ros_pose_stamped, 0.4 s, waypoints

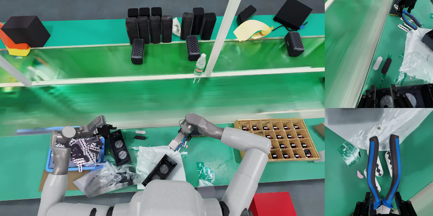R 398 -141 58, 0 0 -100, 71 70 0, 47. L 410 269 193, 22 -72 -65, -95 -30 1, 30. Camera 79 15 1177, 43 -2 -90, -5 -100 0
right_pose: {position: {x: 0.3984, y: -0.1411, z: 0.0582}, orientation: {x: 0.387, y: 0.922, z: 0.001, w: 0.002}}
right_gripper: {position: 0.0465}
left_pose: {position: {x: 0.4104, y: 0.2687, z: 0.1925}, orientation: {x: 0.735, y: -0.535, z: 0.333, w: 0.248}}
left_gripper: {position: 0.0300}

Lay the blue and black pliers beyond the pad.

right_pose: {position: {x: 0.4209, y: -0.0723, z: 0.0503}, orientation: {x: 0.491, y: 0.871, z: 0.001, w: 0.002}}
right_gripper: {position: 0.0024}
left_pose: {position: {x: 0.3931, y: 0.2436, z: 0.1725}, orientation: {x: 0.652, y: -0.677, z: 0.237, w: 0.245}}
left_gripper: {position: 0.0296}
